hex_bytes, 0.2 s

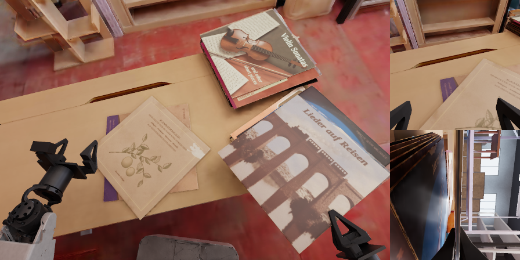R 277 618 20, -40 4 92, -2 -100 4, 4. L -382 552 206, 10 36 93, 99 1 -11, 89. Camera 725, -10 92 39, 99 10 0

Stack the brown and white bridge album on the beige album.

8B581D87E802829802FFF800800800800800800024
